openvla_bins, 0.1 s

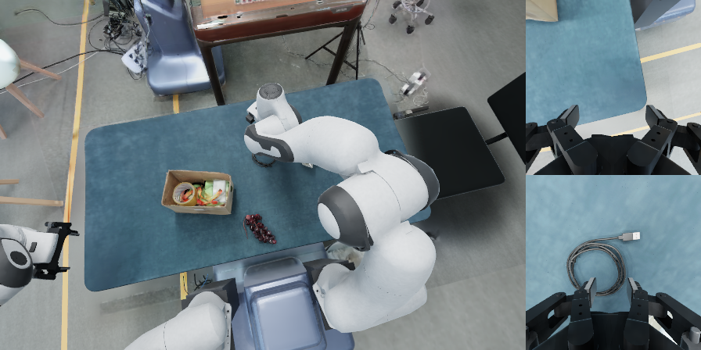R 27 -141 1025, 1 32 95, 69 -69 22, 40. L -551 218 704, 0 35 94, -3 94 -35, 85. Camera 1022, 0 -31 -95

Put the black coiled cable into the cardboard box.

129 128 130 128 127 125 120 128 128 128 128 128 128 255
